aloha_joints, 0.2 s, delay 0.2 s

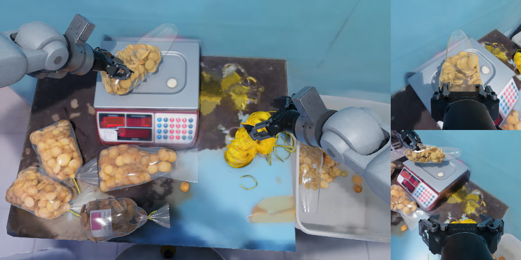R joints 90 20 -148 120 86 -22 -7, 447 -272 206, 49 38 -78, 64 -77 3, 101. L joints 134 61 -65 -86 -119 21 7, 603 66 155, 34 -43 -84, -68 -72 10, 57. Camera 114 -116 992, 34 0 -94, 0 -100 0
[2.347, 1.057, -1.143, -1.503, -2.071, 0.370, 0.127, 0.56, 1.564, 0.354, -2.591, 2.092, 1.504, -0.391, -0.123, 0.99]

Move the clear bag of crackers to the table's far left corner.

[2.297, 1.035, -1.144, -1.528, -2.076, 0.398, 0.142, 0.48, 1.564, 0.354, -2.591, 2.092, 1.504, -0.391, -0.123, 1.00]
